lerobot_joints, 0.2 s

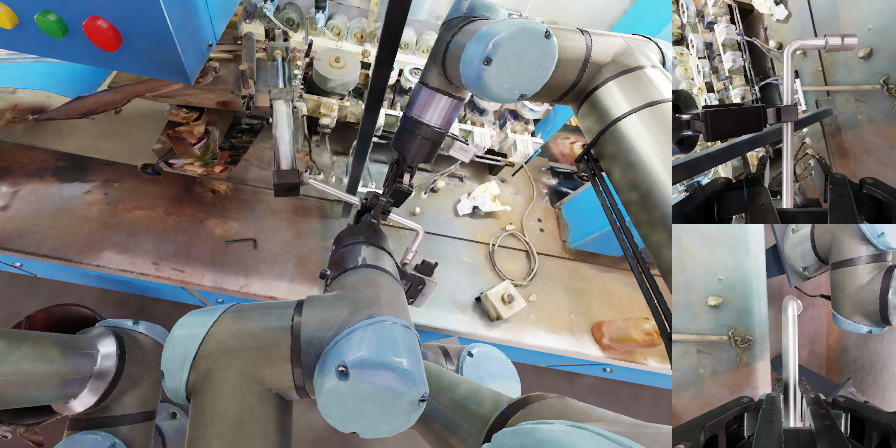R joints 76 -101 104 -64 -78 -82, 307 -183 296, -43 32 -85, -79 31 52, 15. L joints -8 -109 122 -117 -41 212, 278 -123 345, 72 -26 -64, -51 43 -75, 45. Camera 70 1 768, 42 -18 -89, -19 -98 10
{"right_j1.pos": 76.5, "right_j2.pos": -100.7, "right_j3.pos": 104.1, "right_j4.pos": -64.2, "right_j5.pos": -78.0, "right_j6.pos": -81.9, "right_grip.pos": 17, "left_j1.pos": -8.0, "left_j2.pos": -108.7, "left_j3.pos": 121.7, "left_j4.pos": -117.4, "left_j5.pos": -41.3, "left_j6.pos": 212.4, "left_grip.pos": 51}

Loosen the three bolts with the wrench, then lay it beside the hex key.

{"right_j1.pos": 76.5, "right_j2.pos": -100.7, "right_j3.pos": 104.1, "right_j4.pos": -64.2, "right_j5.pos": -78.0, "right_j6.pos": -81.9, "right_grip.pos": 0, "left_j1.pos": -9.1, "left_j2.pos": -109.7, "left_j3.pos": 121.0, "left_j4.pos": -114.6, "left_j5.pos": -41.0, "left_j6.pos": 210.7, "left_grip.pos": 51}
